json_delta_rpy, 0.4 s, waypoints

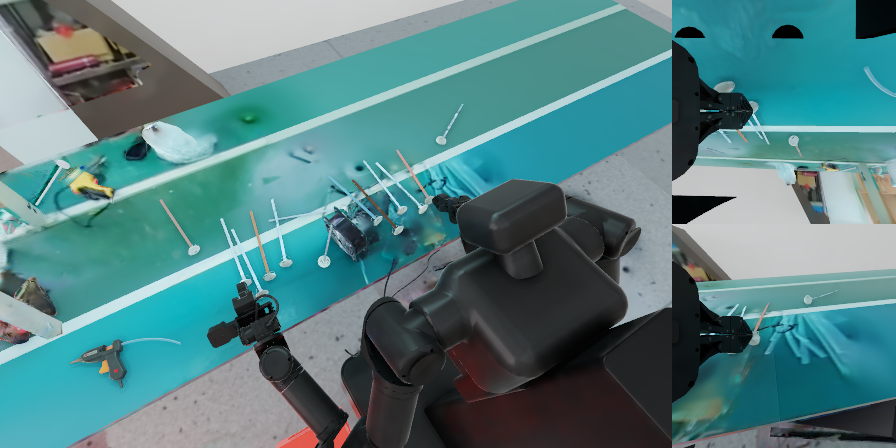R 383 -252 60, 73 -15 -66, -65 13 -75, 0. L 407 465 58, 75 -3 -66, 66 -2 75, 0. Camera -60 403 1057, 45 -25 -85, -48 -88 0

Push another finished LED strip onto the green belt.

{"right": {"position": {"x": -0.3, "y": 2.6, "z": -22.6}, "rotation": {"roll": 0.2, "pitch": 0.3, "yaw": 0.0}}, "left": {"position": {"x": 2.1, "y": -1.2, "z": -22.2}, "rotation": {"roll": 0.0, "pitch": 0.2, "yaw": 0.0}}}
